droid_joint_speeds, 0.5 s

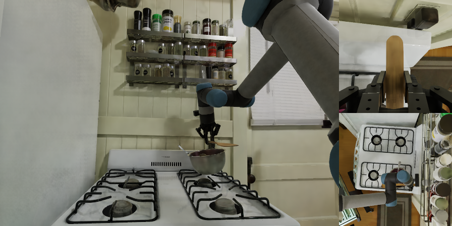R joints -191 -61 89 -135 -104 0, 722 -60 164, 24 -28 -93, -25 -94 22, 20. Camera -52 502 229, 92 -39 8, -39 -92 2

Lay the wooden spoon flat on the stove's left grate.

[0.00, 0.00, 0.00, 0.00, 0.00, 0.00, 1.00]
